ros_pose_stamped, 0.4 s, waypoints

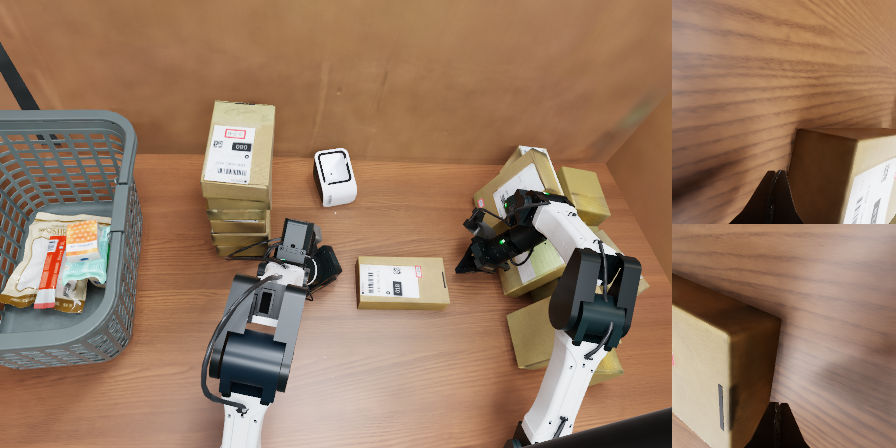R 399 -241 48, -6 55 -84, 9 -83 -55, 0. L 415 36 30, 31 -69 -65, 14 -65 75, 0. Camera -17 198 921, 52 -16 -84, -9 -99 13
right_pose: {position: {x: 0.3986, y: -0.2412, z: 0.0480}, orientation: {x: -0.957, y: -0.050, z: 0.018, w: 0.286}}
right_gripper: {position: 0.0000}
left_pose: {position: {x: 0.4152, y: 0.0358, z: 0.0299}, orientation: {x: 0.900, y: 0.130, z: 0.115, w: 0.399}}
left_gripper: {position: 0.0000}

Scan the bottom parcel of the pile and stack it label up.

right_pose: {position: {x: 0.4055, y: -0.2337, z: 0.0431}, orientation: {x: -0.952, y: -0.065, z: 0.022, w: 0.300}}
left_pose: {position: {x: 0.4135, y: 0.0204, z: 0.0378}, orientation: {x: 0.878, y: 0.140, z: 0.065, w: 0.454}}
